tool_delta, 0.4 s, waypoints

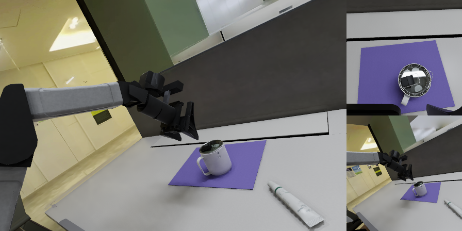R -51 218 581, 44 75 49, 74 0 -67, 74. Camera 390, -10 22 97, 91 42 0

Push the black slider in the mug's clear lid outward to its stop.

R526504473500509499499
